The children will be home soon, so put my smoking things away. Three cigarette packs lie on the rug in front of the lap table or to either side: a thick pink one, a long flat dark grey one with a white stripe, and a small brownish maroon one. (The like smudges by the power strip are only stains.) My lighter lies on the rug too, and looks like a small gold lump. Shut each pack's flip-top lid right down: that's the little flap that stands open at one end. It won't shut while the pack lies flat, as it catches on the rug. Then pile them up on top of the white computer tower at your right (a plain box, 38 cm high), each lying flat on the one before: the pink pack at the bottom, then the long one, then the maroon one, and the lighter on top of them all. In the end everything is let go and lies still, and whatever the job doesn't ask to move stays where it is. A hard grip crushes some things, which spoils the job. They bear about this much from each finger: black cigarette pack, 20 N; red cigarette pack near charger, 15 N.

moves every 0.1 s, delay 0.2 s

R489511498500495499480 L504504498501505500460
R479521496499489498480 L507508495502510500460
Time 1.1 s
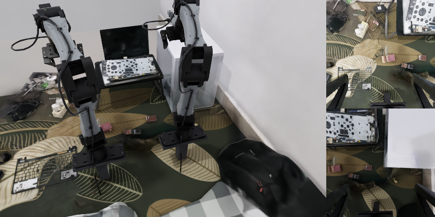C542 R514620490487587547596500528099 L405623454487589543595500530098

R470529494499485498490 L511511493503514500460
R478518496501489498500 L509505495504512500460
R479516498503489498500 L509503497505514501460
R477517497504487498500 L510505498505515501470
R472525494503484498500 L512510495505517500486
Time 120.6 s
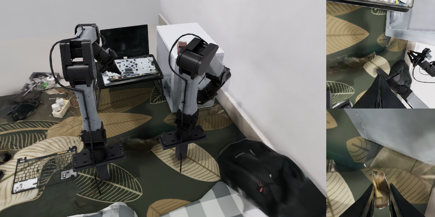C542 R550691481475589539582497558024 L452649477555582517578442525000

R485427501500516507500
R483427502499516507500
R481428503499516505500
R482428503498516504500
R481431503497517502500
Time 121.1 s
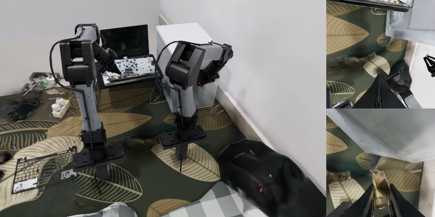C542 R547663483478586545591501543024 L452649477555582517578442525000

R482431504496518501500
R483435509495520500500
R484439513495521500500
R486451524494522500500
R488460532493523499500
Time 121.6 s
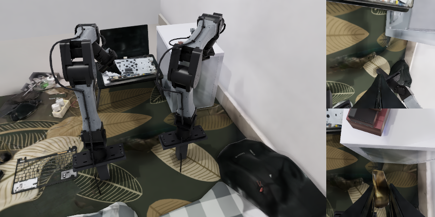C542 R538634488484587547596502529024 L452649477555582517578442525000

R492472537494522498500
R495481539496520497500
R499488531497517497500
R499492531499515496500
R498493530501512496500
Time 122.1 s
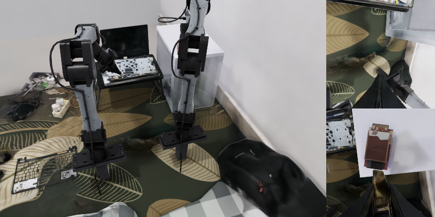C542 R530622502492591541599504512024 L452649477555582517578442525000

R498494529502510496500
R499497526503508496500
R501499522503507497500
R501499518504506497500
R501496517505505497500
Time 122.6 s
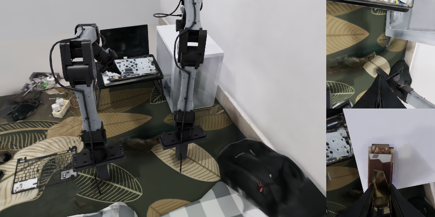C542 R527624512497593537600502502024 L452649477555582517578442525000

R501496515506504497500
R502496515507503497500
R503498515507502497500
R503501513506502497500
R502501513507502497500
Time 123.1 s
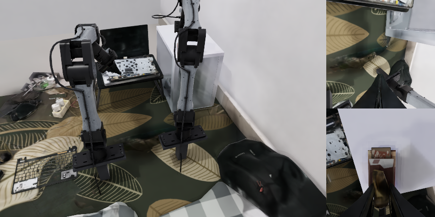C542 R526626514499594535600502499024 L452649477555582517578442525000

R502497512507502497500
R502495512507502497500
R502494511507501498500
R502494511506501498500
R502494510506501498500
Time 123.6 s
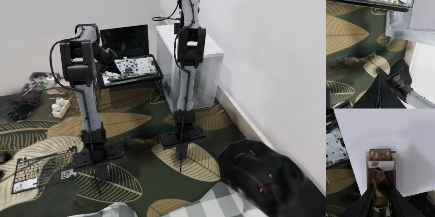C542 R526629515500594535600501498024 L452649477555582517578442525000

R503494510506501498500
R503494510506501498500
R503494510506501498500
R503494510506501497500
R503494510506501497500
R502495508505501498500
R502495506505501498500
R502495506504501498500
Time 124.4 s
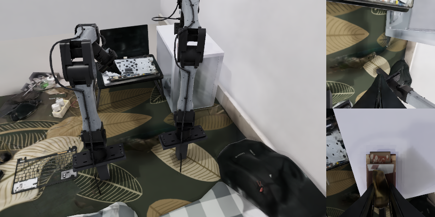C542 R526629516500593536600501498024 L452649477555582517578442525000

R502495505504501498500
R502494505504501498500
R502494505504501498500
R502494505504501498500
R502494505504501498500
R502494505504501498500
R502495504504501498500
R501495503503501499500
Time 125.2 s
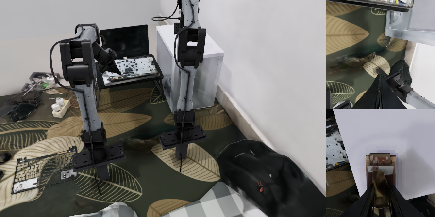C542 R526629517500593537600500498024 L452649477555582517578442525000

R500496501
R500495500
R500496500
R500496500
R500495500
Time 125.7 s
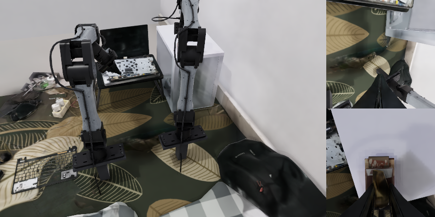C542 R527629518502592538600499497024 L452649477555582517578442525000

R499497500
R498498500
R498498500
R498498499
R498498499
R498498499
R498498499501499501523
R498498499501499501523
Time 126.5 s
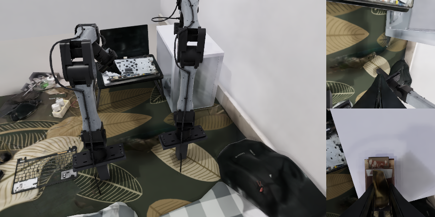C542 R526629518502592539600499496024 L452649477555582517578442525000

R498497499501500501513
R499497498
R499494498
R499492498502499500500
R499486498503499500500
R499479498505499500500
R498468498507499500500
R498462498509499500500
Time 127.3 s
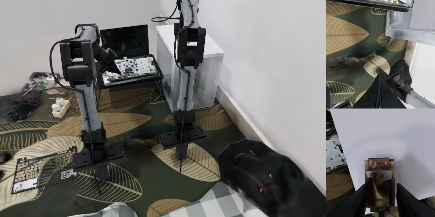C542 R526628518502592540600499496046 L452649477555582517578442525000

R498459496509499500500
R499461496508499500500
R499475495504499500500
R499490496
R499506497496500500500
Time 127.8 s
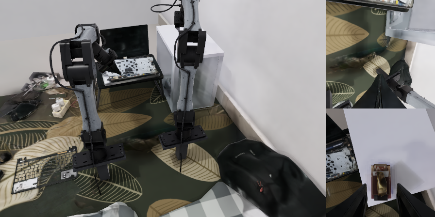C542 R526612519502584554600500496046 L452649477555582517578442525000

R499507499496500500500
R500506500497500500500
R500506500497500500500
R501505500497500500500
R501506500497500500500
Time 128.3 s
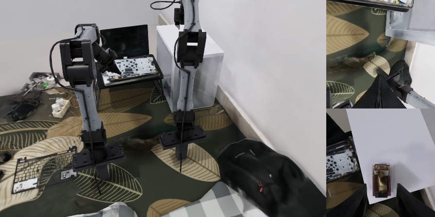C542 R526610518502584554600500497046 L452649477555582517578442525000

R501505500497500500500
R501505501497500500500
R500505501
R501505501
R501503501
R501503500
R501503500
R501503500
R501503500
R500503500
R501503500
R501502501
R500502501
R500502501
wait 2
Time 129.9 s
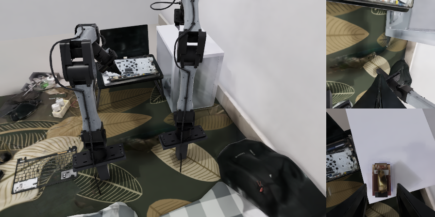C542 R526611518502585553600499497046 L452649477555582517578442525000

hold
R501501500499500500540 L500500500500500500540
R501501500499500500540 L500500500500500500540
R500501500499500500533 L500500500500500500540
R500501500500500500513 L500500500500500500540
R501500501500500500507 L500500500500500500540
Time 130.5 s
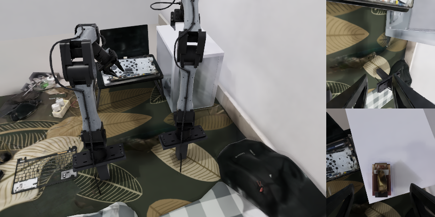C542 R526612518502585552600499497088 L452649477555582517578442525043

R501501500 L500500500500500500532
R500500500 L500500500500500500516
R501500500 L500500500500500500507
R501500500
R500500500
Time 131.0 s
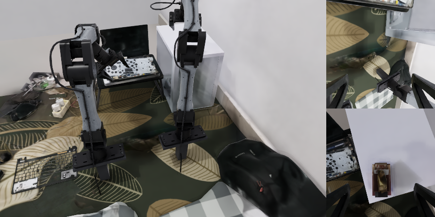C542 R526612518502585552600499497097 L452649477555582517578442525098

hold
R501500500
R501500500
R501500500
R500500500
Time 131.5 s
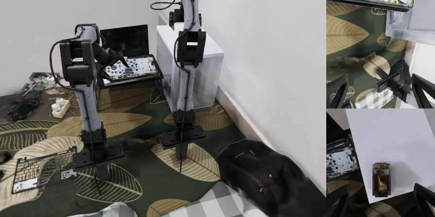C542 R526612518502585552600499497097 L452649477555582517578442525098

R500501501
R501500500
hold
R500501500
R501500500
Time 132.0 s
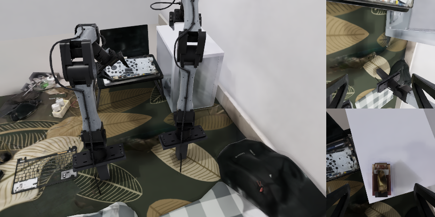C542 R526612518502585552600499497097 L452649477555582517578442525098

R501501500
R501500500
hold
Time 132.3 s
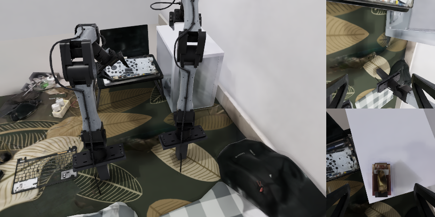C542 R526612518502585552600499497097 L452649477555582517578442525098

R501500500
R500500500
done
